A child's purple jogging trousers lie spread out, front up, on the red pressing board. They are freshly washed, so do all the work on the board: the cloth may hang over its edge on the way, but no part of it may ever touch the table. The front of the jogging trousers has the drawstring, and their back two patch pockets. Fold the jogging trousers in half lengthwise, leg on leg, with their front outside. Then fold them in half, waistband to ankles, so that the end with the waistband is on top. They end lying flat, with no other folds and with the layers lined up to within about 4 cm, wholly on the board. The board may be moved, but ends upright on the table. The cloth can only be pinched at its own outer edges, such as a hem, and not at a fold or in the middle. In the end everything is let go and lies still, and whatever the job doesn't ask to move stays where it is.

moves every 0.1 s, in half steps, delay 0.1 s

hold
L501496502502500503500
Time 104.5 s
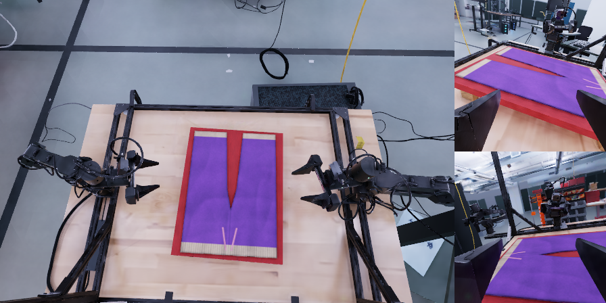C566 R547701311402492482481520596080 L440713322597521515519481404080

L503492505507500507500
L507486507511502509500
L512488506513504515500
L517484507515504519500
L521484510516504520500
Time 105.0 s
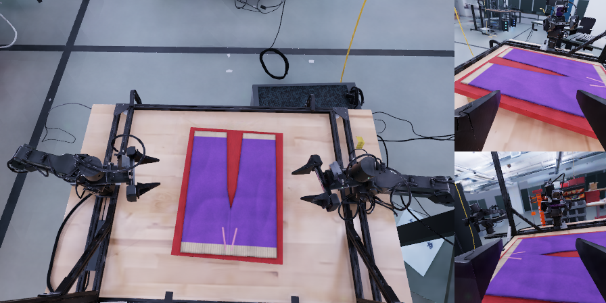C566 R547701311402492482481520596080 L442709324595528515519490402080

L528482512515504521500
L536486517514506524500
L545488520513508525500
L552494525511510526500
L557498533508510526500
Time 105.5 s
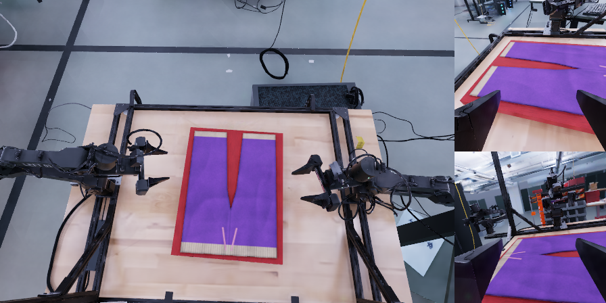C566 R547701311402492482481520596080 L452706329588546515514505401080

L562504544506510523500
L565512552503510522500
L564520560499510520500
L560524568497510517500
L555532576496508515500
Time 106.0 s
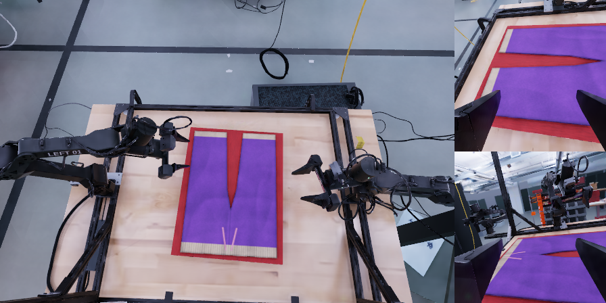C566 R547701311402492482481520596080 L469711345577564507503508400080

L549536578495508513500
L540542579492508510500
L534542576492508506500
L525542571491506504500
L519536562492504503500
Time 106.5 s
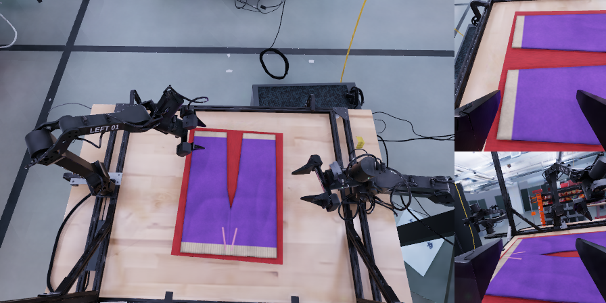C566 R547701311402492482481520596080 L477720362573569499498501400080

L511532551494504502500
L507524539
L503516522
L502508506
hold
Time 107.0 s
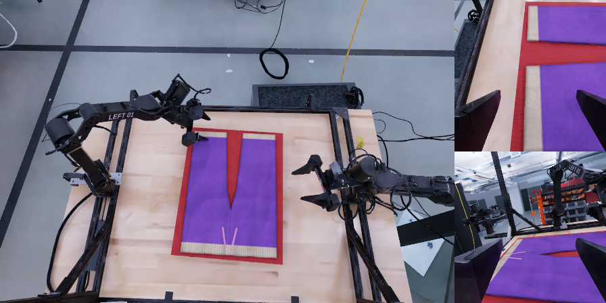C566 R547701311402492482481520596080 L478726370572569496496499400080

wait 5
R498500501
R497500507504502495500
R492500513508506490500
R488498521510508486500
R482498527512510482500
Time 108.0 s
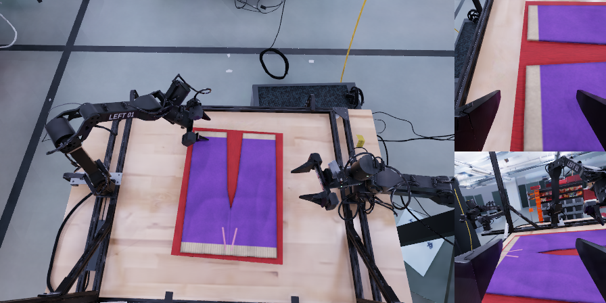C566 R546701313401499485485517597080 L478726370572569496496498400080

R478498535514512478500
R472502541516510474500
R469504551515510473500
R464508557514510471500
R461514563514510468500
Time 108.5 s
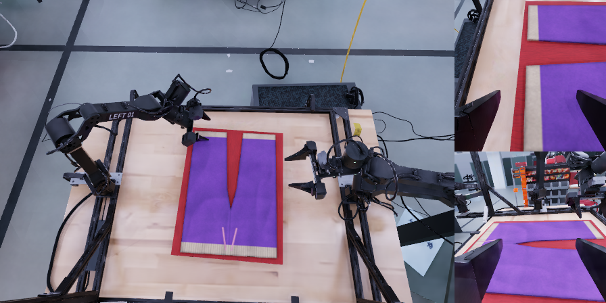C566 R539702324403522495497507600080 L478726370572569496496498400080

R460518572512508468500
R462522578509506467500
R463530579507506468500
R465538583506504469500
R470544587502504472500
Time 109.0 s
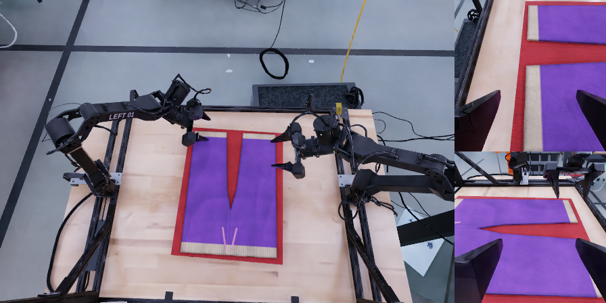C566 R529709343413550504504499600080 L478726370572569496496498400080

R476546585499502474500
R483548580498502477500
R487546572496500481500
R492544562496500483500
R495538549496500488500
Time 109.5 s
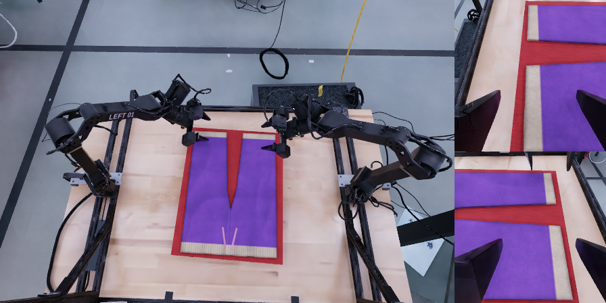C566 R525721362425566503505501600080 L478726370572569496496498400080

R499530537497500492500
R499518523
R498506508
hold
hold
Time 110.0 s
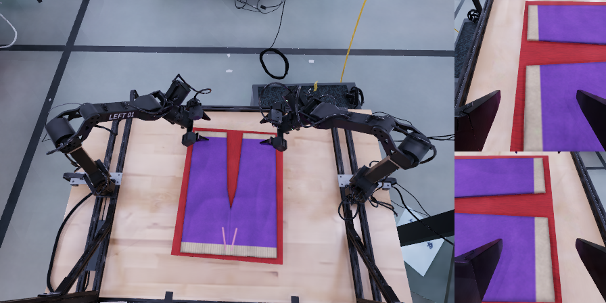C566 R525725367427568502505502600080 L478726370572569496496498400080

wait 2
R499504503499500498492 L501502502500500500492
R499506506499500498492 L502504503500500500492
R497504507500500500494 L502506503500500500495
R497506507 L503506505
R498504504 L502504503
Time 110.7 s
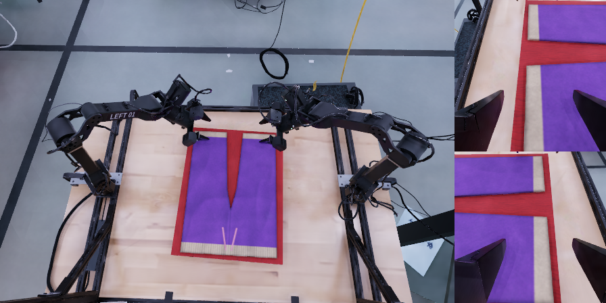C566 R525726368427569502505503600072 L479727370572569496496498400073

R497504502500500500491 L502502503500502500491
R498506504500500500491 L501504502500502500491
R498508504500500500494 L501506502500500500494
R498508504 L502506503
R499506503 L501504502
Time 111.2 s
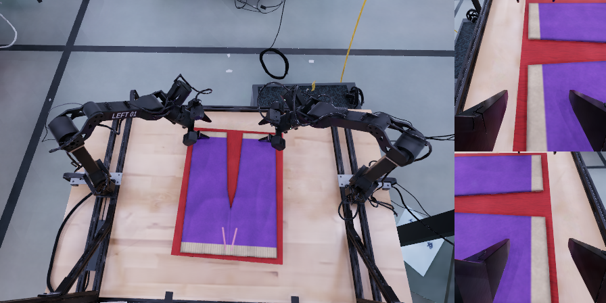C566 R524727369427569502505502600063 L479728371572569495495498400064

R499506503500500500490 L499506503500500500490
R498506504500500500490 L499508503500502500490
R498508504500500500494 L501508502500502500494
R498508504 L502508503
R499504503 L502504503
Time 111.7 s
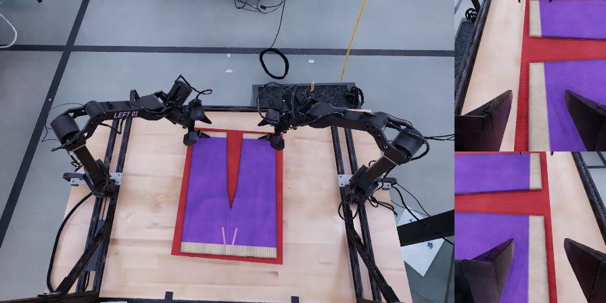C566 R524729370427568502505502600054 L479729372572569495495498400054

R499506503500500500491 L501504502500500500491
R499508503500500500491 L501506502500500500491
R499510503499500498494 L501508502498500501495
R499508503 L500508500
R498504501 L500504500
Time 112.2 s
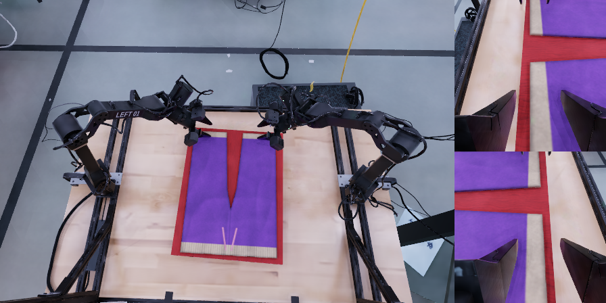C566 R524731371427569502505503600045 L480731372572569494495497400046

R500506500 L500506500
R499508503 L501508502
R499510503 L501510502
R498508501 L500508500
R500506500 L500506500
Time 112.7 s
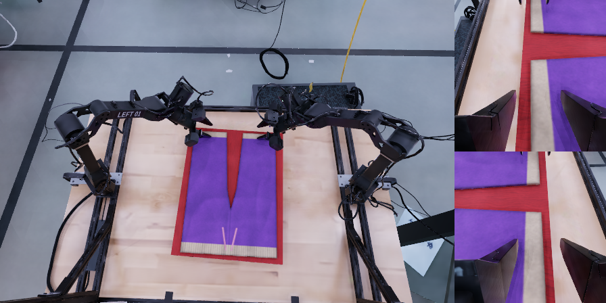C566 R523732371427569502505503600045 L480732372572569494495497400046

R500508500 L500506500
R500508500 L500508500500502500500
R500510500 L500510500
R500510500 L499510498
R502508499 L500506500
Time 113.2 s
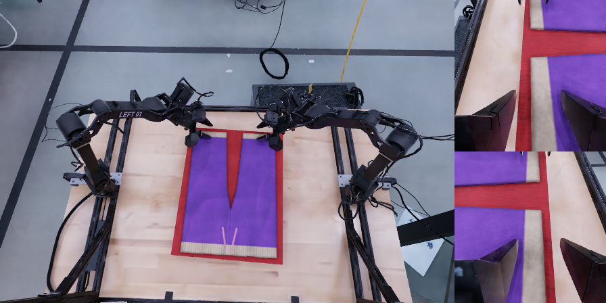C566 R523734371427569502505503600045 L480734372572569494494498400046

R502506499 L498508501
R502508499 L500508500
R500510500 L500510500
R501510502 L501508497
R500506500 L500506500
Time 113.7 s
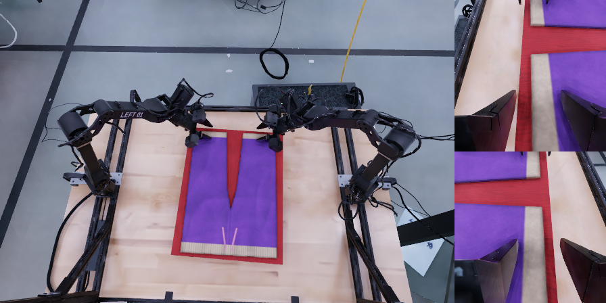C566 R523736371427569502505503600045 L480736372572569494494497400046

R500506500 L498506501
R502510499 L498508501
R500510500 L500510500
R500500500 L500500500
R500500500500500500500 L500500500
